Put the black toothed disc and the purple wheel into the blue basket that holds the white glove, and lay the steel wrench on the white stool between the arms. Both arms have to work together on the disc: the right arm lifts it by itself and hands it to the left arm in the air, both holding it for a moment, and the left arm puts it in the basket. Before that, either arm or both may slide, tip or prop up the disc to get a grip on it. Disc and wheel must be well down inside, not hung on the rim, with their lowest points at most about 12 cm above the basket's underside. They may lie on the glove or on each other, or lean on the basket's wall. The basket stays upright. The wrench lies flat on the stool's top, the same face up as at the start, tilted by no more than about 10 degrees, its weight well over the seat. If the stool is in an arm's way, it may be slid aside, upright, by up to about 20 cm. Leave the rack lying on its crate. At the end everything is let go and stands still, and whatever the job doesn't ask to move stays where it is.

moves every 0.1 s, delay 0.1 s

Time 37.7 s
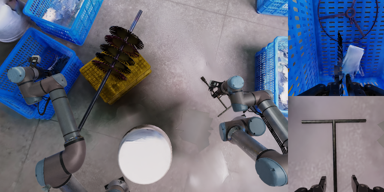C581 R625851313500600500421500439051 L352815334506595532413489549015

hold
hold
hold
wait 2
R501505501 L500499500500500500518
R501510502 L500499500500500500518
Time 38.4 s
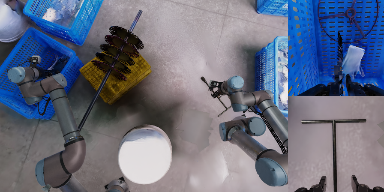C581 R625851313500600500421500439051 L352815334506595532413489549015

R502520504500499500490 L500499500500500500518
R503529505500498500490 L500500500500500500518
R503533504500498500483 L500500500500500500509
R503534504500499500483
R502528502500499500489 L499497500
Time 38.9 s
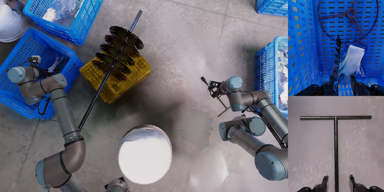C581 R625857314500600500421500438041 L352815334506595532413490549033

R501522501500500500490 L499494501
R501514500 L498479501
R501509500 L498466502
R501505500500500500495 L496445504506500504527
R500503500 L493428506511500507527
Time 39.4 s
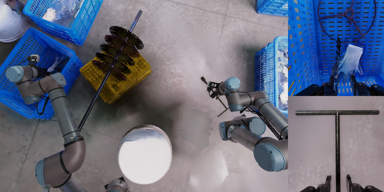C581 R626863314500600500421500438031 L351811334506595532413489549032

R500501500500500500470 L491417506518500511540
R500500500500500500470 L490406506523500514540
R500499500500500500473 L492421504521500512540
R500499500500500500474 L494438503518500510527
R500499500500500500487 L497459501512500507516
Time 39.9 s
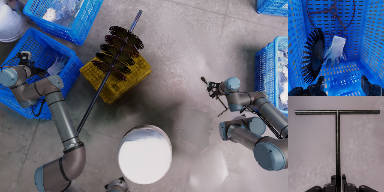C581 R626864314500600500421500438012 L349788336496588547415472545072

R500499500500500500491 L498475500507500504514
R500499500500500500491 L499486500504500503500
R500499500500500500491 L500492500
L501495500
L501497500
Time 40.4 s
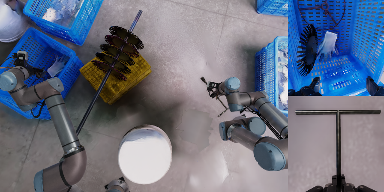C581 R626864314500600500421500438010 L348781337492584554417465543087

L501498500
hold
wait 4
R500496500
R500493499
R495477498
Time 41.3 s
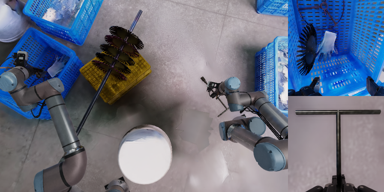C581 R626863314500600500421500438010 L348780337492583554417464543087

R490462496499499500491
R473446486498496500491
R457435476498494500491
R439434462497491500491
R426437452496490499491
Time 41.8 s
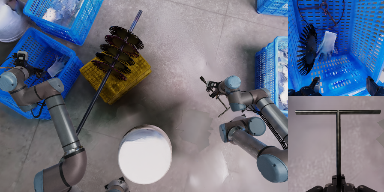C581 R620851312500600499423499436010 L348780337492584554417464543087

R417442444496489499491
R412447439496489498491
R410449436497490498491
R410450435498491498491
R410449434499493498491
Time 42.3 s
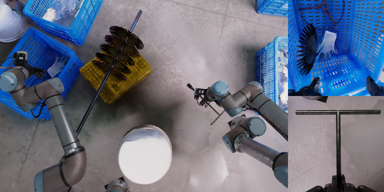C581 R596834296502600495431498428010 L348780337492584554417464543087

R410449434499494498491
R410450433499495498491
R410452432500496498491
R411455429500497498491
R411458427
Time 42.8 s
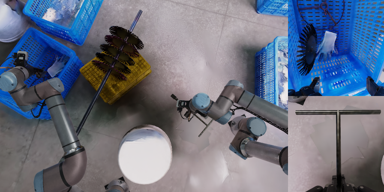C581 R569818276504600495435499424010 L348780337492584554417464543087

R411463425
R411467423500498499491
R411471421
R411474420
R411477419501498500491
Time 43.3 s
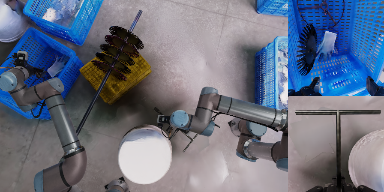C581 R540806251505600495437500422010 L348780337492584554417464543087

R412478418
R413481417503498502491
R414483416503498502491
R422494421504498503491
R429504426503497504491
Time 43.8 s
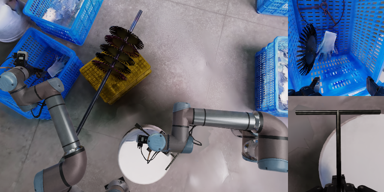C581 R516800229504600497438500421010 L348780337492584554417464543087

R446517441503498503491
R460528455502498503491
R474531470
R484531482
R492525490
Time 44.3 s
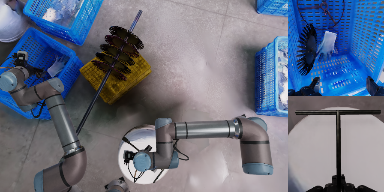C581 R501804212501600500440500420010 L348780337492584554417464543087

R496520495
R499514497
R500509498
R500506499
R501504499
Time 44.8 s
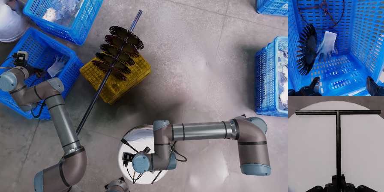C581 R499809210500600500440500420010 L348780337492584554417464543087

R501503499
R501502500
hold
hold
hold
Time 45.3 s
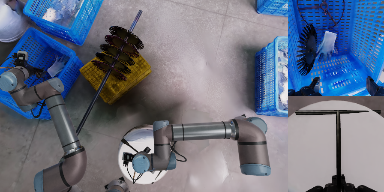C581 R499810210500600500440500420010 L348780337492584554417464543087

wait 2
R499499500500500500540
R499499500500500500540
R500499500500500500540
R500499500500500500540
R500500500500500500540
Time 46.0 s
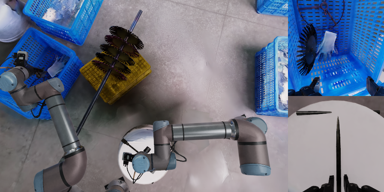C581 R499810210500600500440500420028 L348780337492584554417464543087

R500500500500500500540
R500495500500500500539
R500490500500500500538
R502477502500500500529
R503466504500500500515
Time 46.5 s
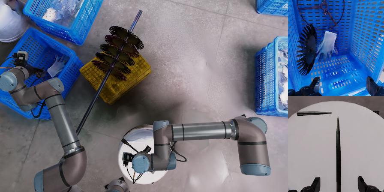C581 R499809210500600500440500420079 L348780337492584554417464543087

R509451510
R514439516
R521432523
R526429528
R524438526
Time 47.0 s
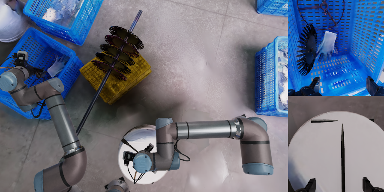C581 R502795213501600500440501420088 L348780337492584554417464543087

R521449523
R515465516
R510478510
R506487505
R503493503
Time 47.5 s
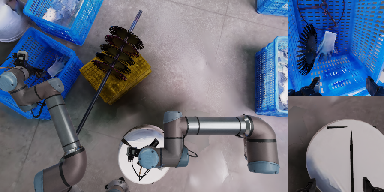C581 R507781220501600500440501420088 L348780337492584554417464543087

R502495501
R501497501
R501498500
R500499500
hold
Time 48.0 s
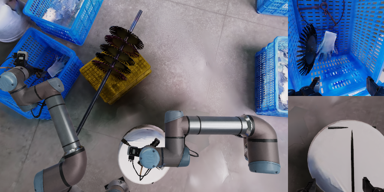C581 R508780220501600500440500420088 L348780337492584554417464543087

hold
hold
hold
hold
hold
